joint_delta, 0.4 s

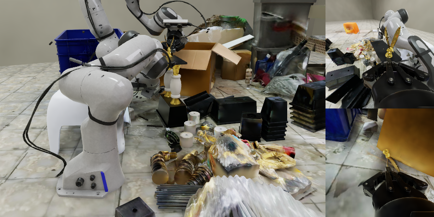R joints 51 71 43 -77 48 204 77, 259 461 26, 18 77 -62, 97 -2 26, 4. L joints -11 -21 29 -146 -45 87 -48, 321 244 326, -22 -89 -41, -97 24 0, 0. Camera 113 -1140 575, 11 92 -37, 99 -12 0

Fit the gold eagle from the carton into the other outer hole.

R363380583253476538457496 L490543502503505518538499
